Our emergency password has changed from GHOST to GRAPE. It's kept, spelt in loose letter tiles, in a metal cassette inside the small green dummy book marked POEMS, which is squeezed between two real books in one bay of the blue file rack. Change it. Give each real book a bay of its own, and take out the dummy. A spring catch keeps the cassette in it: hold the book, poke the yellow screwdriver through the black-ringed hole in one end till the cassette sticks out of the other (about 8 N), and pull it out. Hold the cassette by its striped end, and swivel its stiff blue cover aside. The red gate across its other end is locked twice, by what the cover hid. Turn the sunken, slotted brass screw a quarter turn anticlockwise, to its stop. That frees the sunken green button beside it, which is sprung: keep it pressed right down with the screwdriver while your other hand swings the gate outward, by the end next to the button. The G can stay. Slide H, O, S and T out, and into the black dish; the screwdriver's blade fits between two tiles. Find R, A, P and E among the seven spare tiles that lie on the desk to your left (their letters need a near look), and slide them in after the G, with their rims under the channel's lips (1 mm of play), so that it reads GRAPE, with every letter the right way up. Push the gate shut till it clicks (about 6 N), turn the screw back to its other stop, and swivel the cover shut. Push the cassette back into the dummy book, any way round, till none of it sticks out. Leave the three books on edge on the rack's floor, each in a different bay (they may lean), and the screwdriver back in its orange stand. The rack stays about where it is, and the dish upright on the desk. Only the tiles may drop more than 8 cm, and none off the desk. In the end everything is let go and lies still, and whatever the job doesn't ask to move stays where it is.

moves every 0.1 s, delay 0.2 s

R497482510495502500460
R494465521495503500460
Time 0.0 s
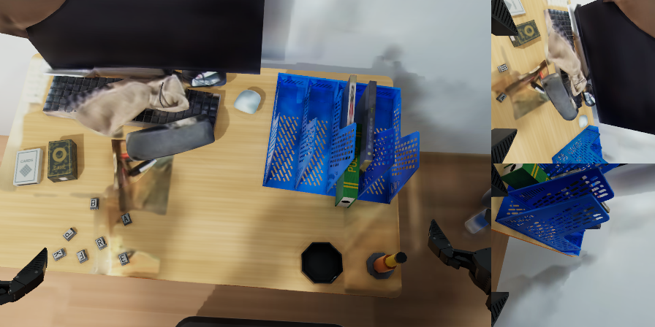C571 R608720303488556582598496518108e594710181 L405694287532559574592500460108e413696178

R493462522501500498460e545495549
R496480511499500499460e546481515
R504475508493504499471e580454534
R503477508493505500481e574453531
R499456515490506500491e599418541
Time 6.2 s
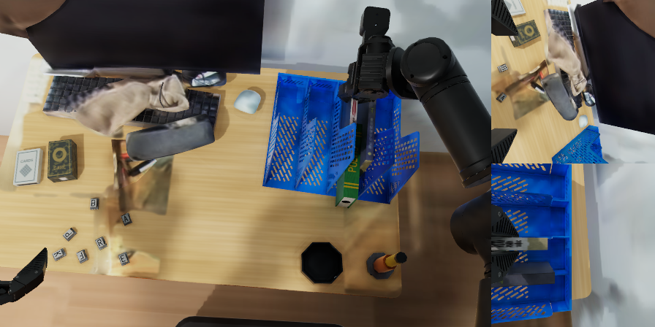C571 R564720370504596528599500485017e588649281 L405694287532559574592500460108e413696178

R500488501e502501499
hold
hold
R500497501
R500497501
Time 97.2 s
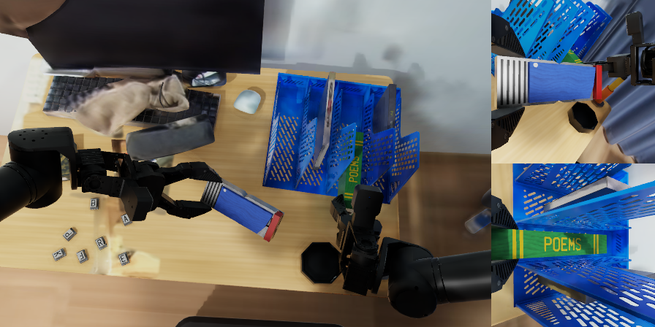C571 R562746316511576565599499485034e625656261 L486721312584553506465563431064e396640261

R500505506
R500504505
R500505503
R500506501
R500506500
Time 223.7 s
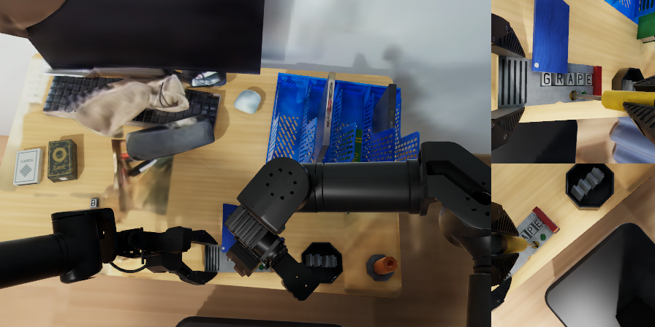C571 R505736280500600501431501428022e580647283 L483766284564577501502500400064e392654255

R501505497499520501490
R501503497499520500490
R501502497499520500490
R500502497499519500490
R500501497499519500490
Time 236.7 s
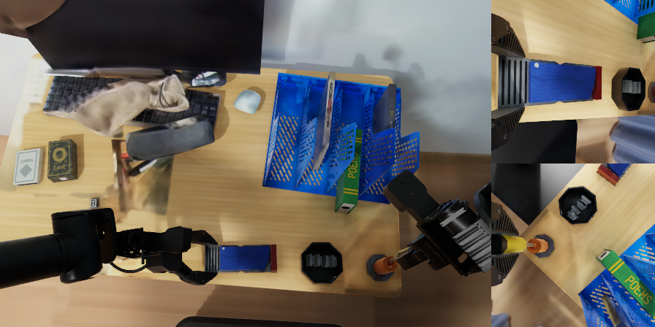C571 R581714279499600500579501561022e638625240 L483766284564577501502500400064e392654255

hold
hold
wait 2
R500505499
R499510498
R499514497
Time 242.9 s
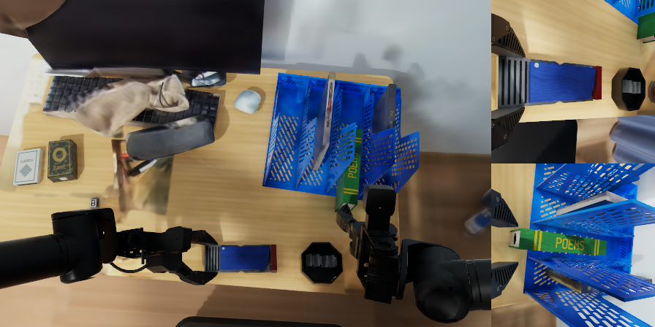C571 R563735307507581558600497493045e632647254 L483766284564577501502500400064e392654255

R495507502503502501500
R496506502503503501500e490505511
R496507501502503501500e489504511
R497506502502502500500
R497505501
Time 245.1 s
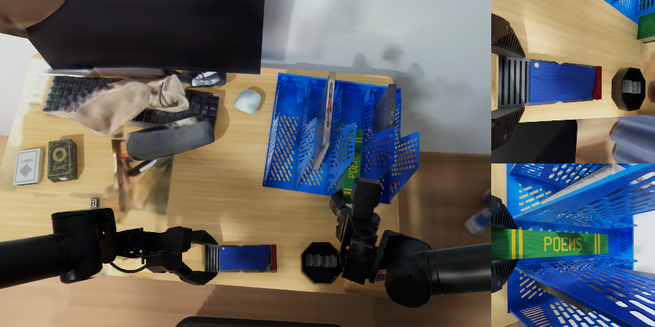C571 R563751319510577563599500485034e623656262 L483766284564577501502500400064e392654255

R497488488
R496484480
R496483475
R495483471
R495482471
R496490483
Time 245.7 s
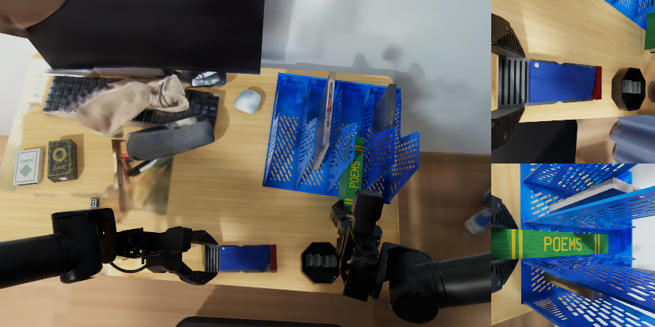C571 R561743308511577563599499484034e625655261 L483766284564577501502500400064e392654255

R498497495e499495502
Re498495503
hold
hold
hold
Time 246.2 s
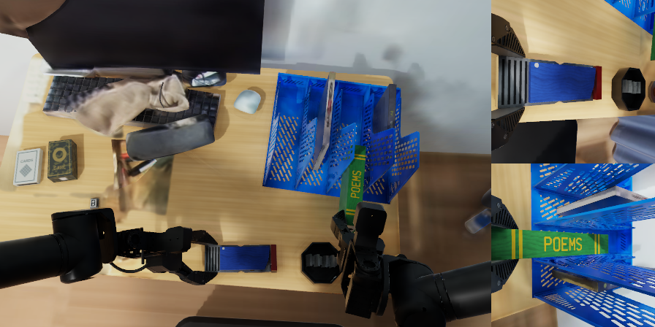C571 R561741304511577563599499484034e625654261 L483766284564577501502500400064e392654255

R498500500
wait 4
L502497504501501498490e500501500
L507487517505503495490e500502500
L513473534511505492490e500503500
L516460546516508489490e500504500
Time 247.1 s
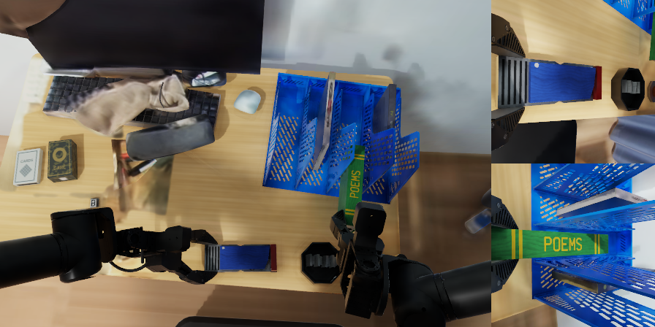C571 R560741304510577563599500485034e625654261 L483765285565576501500501400064e392654255

L513451550519511487490e500506499
L506445550521512488490e500506499
L498444546522513490490e500505498
L491446538522514493490e500505498
L483453530521513496490e499504497
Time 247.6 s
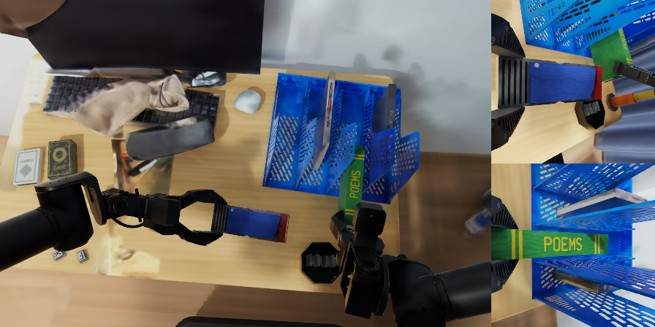C571 R560741304510577563599500485034e625654261 L488740308581558507482537409064e392657255

L479460523519511497490e499503497
L478469516516509499490e499503497
L481478511512507501490e499502497
L488486507507504500490e499501499
L496492504e500501500
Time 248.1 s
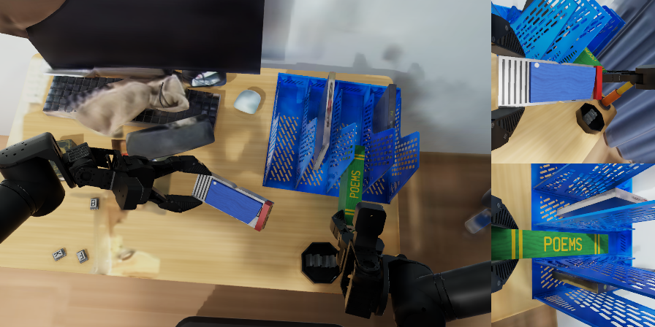C571 R560741304510577563599500485034e625654261 L479723318584554507466562429064e392658254

L500497501
L502497500
L502498500
L502498500
L502497500
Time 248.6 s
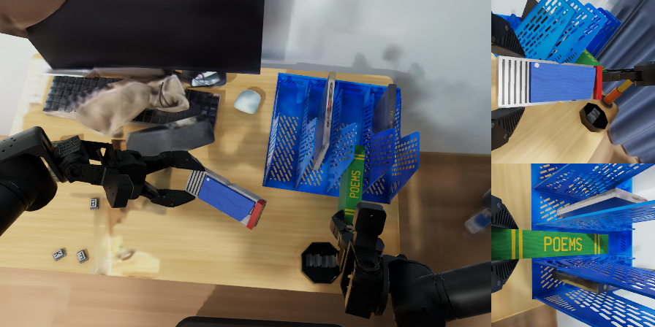C571 R560741304510577563599500485034e625654261 L477722318584553507465564431064e391659253

L502497501
L502497501
L502496501
L502496500
L502497500
L502497501
L501497501
L501496501
L502496501
L502496501
L502496500
L502496500
L502496501
L502497501
L502497501
L502497501
L502497501
L502497501
L501497501
L501498500
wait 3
R500493487500499501490
R499486473499498502490
R500483467
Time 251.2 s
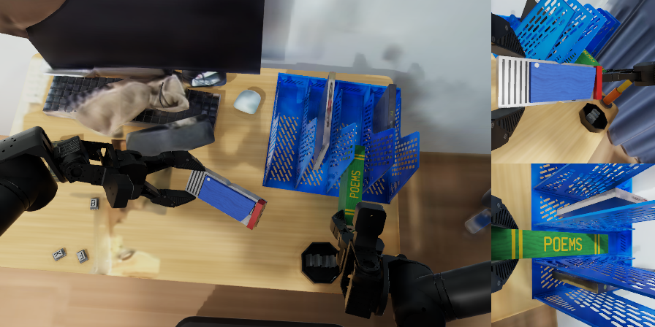C571 R560740303509576564599500485034e626654260 L477721318584553507466564431064e391659253

R500483468499498501490
R499483467499498502490
R501484467498498501490
R500484467498497502490
R500482468498497502490
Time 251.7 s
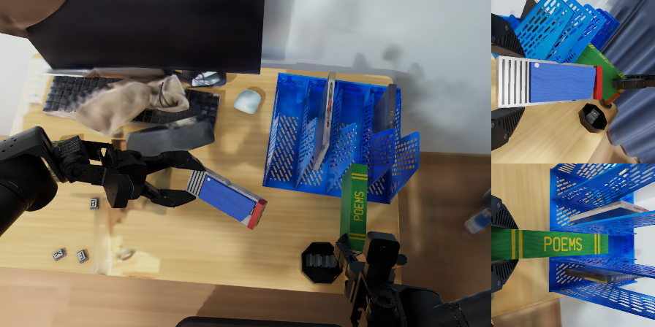C571 R559731286505578562599503489034e632653253 L478721318585553507466564431064e391659253

R501485473498498502490
R500487483497495505490
R499488487495491507490
R503487497495489508490
R503490505498495505490e520502427
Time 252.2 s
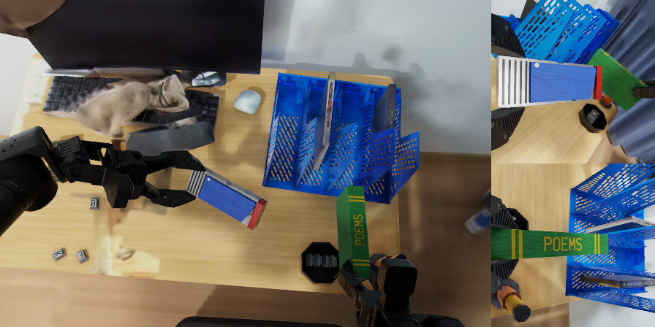C571 R558725273492582557599510500034e640652238 L478721318585553507466564431064e391659253

R503489511503501503490e505506472
R500497502
hold
hold
hold
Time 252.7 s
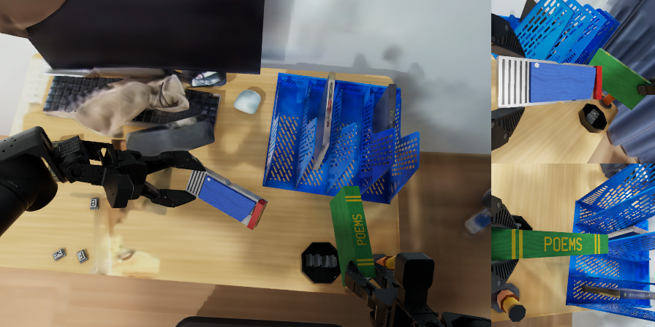C571 R559723274485582555599515505034e647650216 L478721318585553507466564431064e391659253

R497496501497494505490
R495493502494488509490
R500485514497489511490
R501486515497489510490
R501489512496488510490
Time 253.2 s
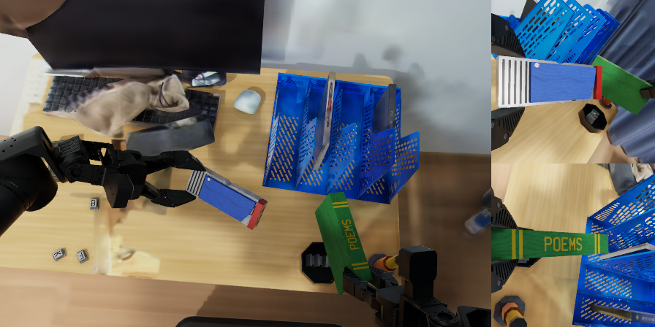C571 R555722272470584545595525517034e647653204 L478721318585553507466564431064e391659253

R500490510496487510490
R500490509495488509490
R499491507494487509490
R498491507494487510490
R499492507494487510490
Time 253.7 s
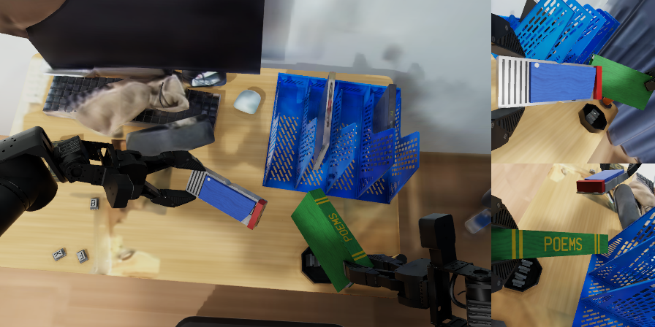C571 R553717275444579526582546535034e647652203 L478721318585553507466564431064e391659253

R499493506494487510490
R498493506494487510490
R497493504494486509490
R497494504494486509490
R497494503493486509490
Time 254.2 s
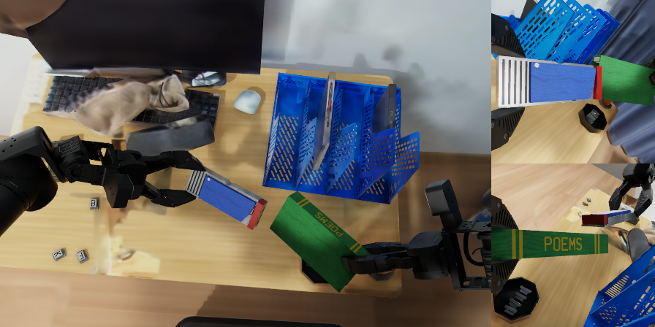C571 R551712277425567502559565548034e647645216 L478721318585553507466564431064e391659253

R497495503493486510490
R499498503496493505490
R501502502
hold
hold
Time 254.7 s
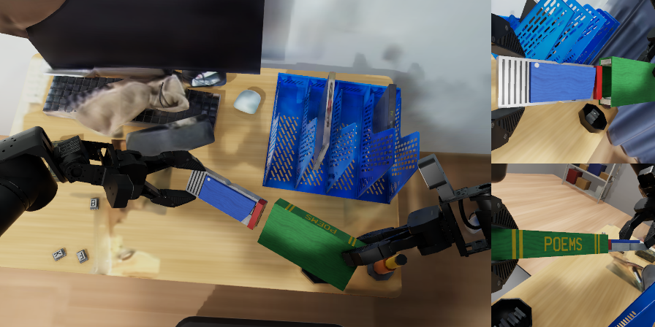C571 R549710279419555481539576552034e644638231 L478721318585553507466564431064e391659253

hold
R498501500
R496502501
R495502502
R495502503
R495502503
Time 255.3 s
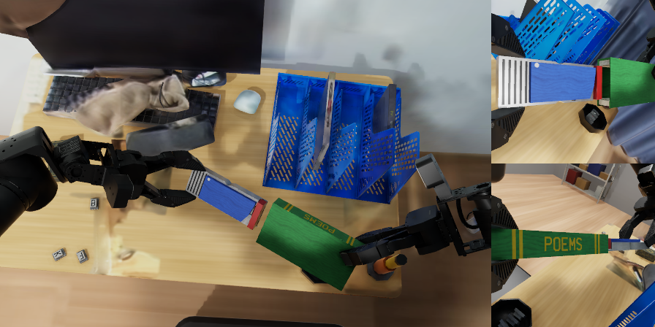C571 R548710279419555480539576552034e644638232 L478721318585553507466564431064e391659253

R495502502
R495501502
R495500503
R495500503
R494501504
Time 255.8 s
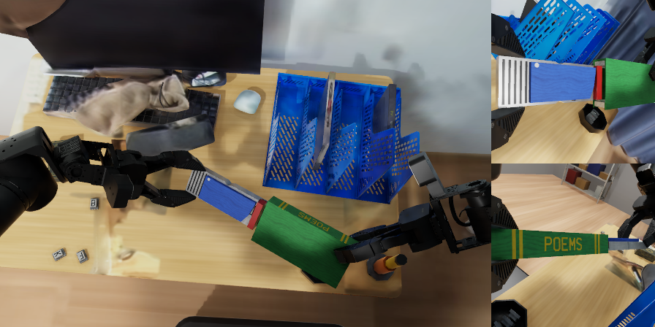C571 R546711280419555480539576552034e643637235 L478721318585553507466564431064e391659253

R494501504
R494500503
R494500503
R494500504
R493499504 L502499499
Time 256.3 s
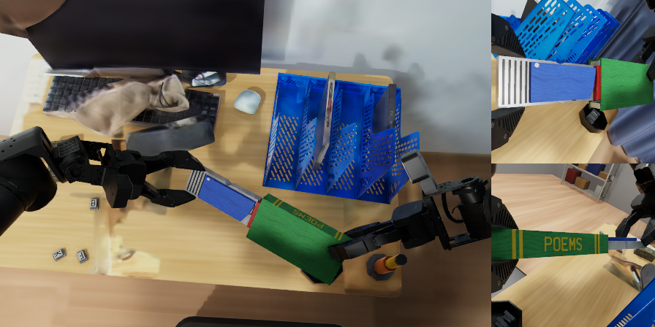C571 R543712282419555480540576551034e642636237 L477721319584553508466564431064e391659253

R500500500 L503498498
R500500500500500500490 L505497498
L504497498
L504498498
L504497498
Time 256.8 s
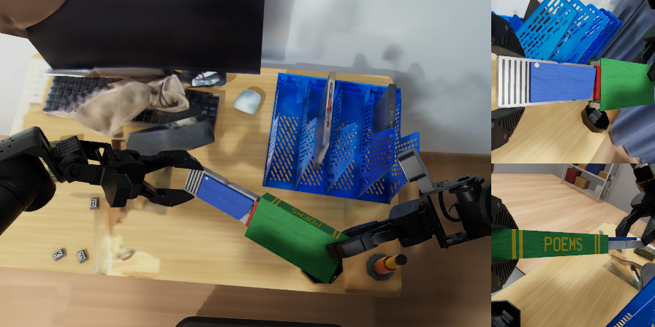C571 R543712282419555480540576551034e641636239 L476722319584554508466564431064e391659253

L504497498
R501500502501499501490 L504497498
R503501504501498502490 L504497498
R502501504 L504498498
R498501504 L503499498
R495500504 L503499498
